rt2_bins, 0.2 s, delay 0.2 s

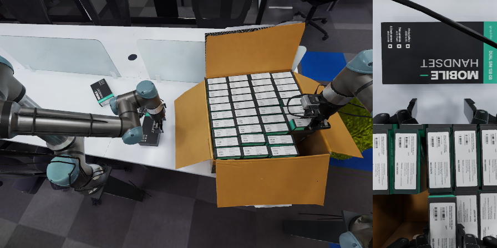R 352 -331 235, -1 1 -100, 98 21 0, 41. L 339 312 69, 0 0 -100, 100 9 0, 71. Camera -62 20 879, 46 18 -87, 19 -98 -10

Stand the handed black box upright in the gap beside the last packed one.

0 128 128 128 128 128 128 92 128 128 128 128 128 128 46
